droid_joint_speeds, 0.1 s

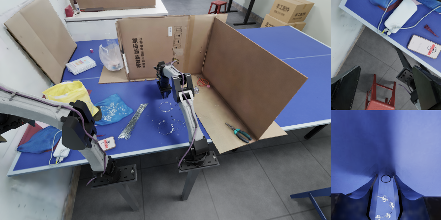R joints 9 147 130 -58 0 0, 515 -130 16, 25 4 -97, 15 -99 0, 24. L joints 79 89 116 -92 23 39, 97 476 330, 45 31 -84, 57 -82 1, 87. Camera -306 14 793, 66 -12 -75, -18 -98 0

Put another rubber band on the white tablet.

[0.00, 0.00, 0.02, -0.02, 0.02, 0.00, 0.82, 0.00, 0.00, 0.00, 0.00, 0.00, 0.00, 0.00]
